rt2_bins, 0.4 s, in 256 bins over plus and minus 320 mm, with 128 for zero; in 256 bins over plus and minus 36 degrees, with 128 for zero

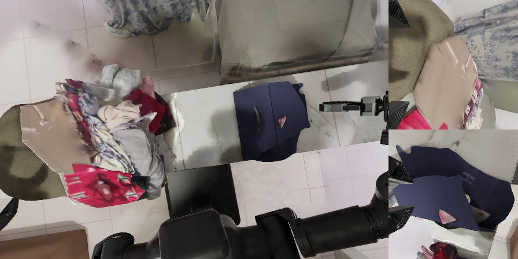R 361 -535 150, 21 71 -67, -15 70 70, 35. L 263 546 310, 72 -40 -57, -49 -87 -1, 103. Camera 308 -55 990, 5 1 -100, -16 -99 -2

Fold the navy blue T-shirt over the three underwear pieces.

1 128 128 128 128 128 128 166 128 128 128 128 128 128 0
